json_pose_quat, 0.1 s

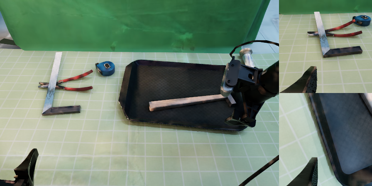R 341 -233 120, 28 16 -95, 91 -36 21, 100. L 181 292 144, 97 -4 -25, -5 -100 -4, 100. Camera 13 24 528, 66 0 -75, 2 -100 2
{"right": {"position": [0.341, -0.233, 0.120], "rotation": [0.013, 0.810, 0.564, 0.163], "gripper": 0.100}, "left": {"position": [0.181, 0.292, 0.144], "rotation": [0.001, 0.791, -0.031, 0.611], "gripper": 0.100}}

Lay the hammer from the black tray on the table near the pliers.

{"right": {"position": [0.371, -0.214, 0.107], "rotation": [-0.016, 0.751, 0.647, 0.129]}}
